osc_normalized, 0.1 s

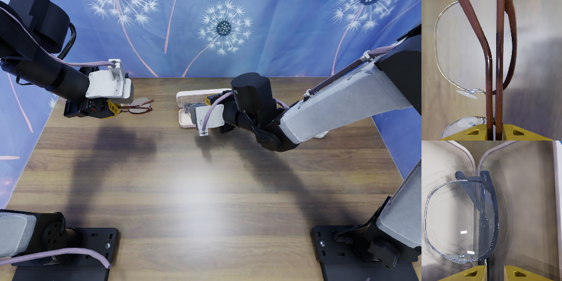R 345 11 52, 64 60 -48, 57 6 82, 9. L 278 228 129, 20 -35 -91, -98 -3 -21, 7. Camera -14 12 498, 48 -1 -87, -1 -100 0

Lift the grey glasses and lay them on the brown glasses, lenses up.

[0.000, 0.000, 0.000, 0.000, 0.000, 0.000, 0.83, 0.000, 0.000, 0.000, 0.000, 0.000, 0.000, 0.95]
